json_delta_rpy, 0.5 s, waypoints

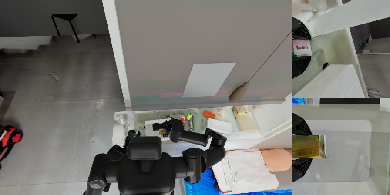R 346 -164 28, 12 13 -98, 99 6 12, 45. L 356 66 23, 75 -29 -59, -40 -92 -6, 33. Camera -130 4 1331, 53 -3 -85, -5 -100 0

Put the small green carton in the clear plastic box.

{"right": {"position": {"x": -0.4, "y": -1.6, "z": -1.1}, "rotation": {"roll": -0.1, "pitch": 0.2, "yaw": -0.2}, "grip": 0.30}, "left": {"position": {"x": 0.4, "y": 0.2, "z": -0.1}, "rotation": {"roll": 0.1, "pitch": -0.1, "yaw": -0.1}, "grip": 0.18}}
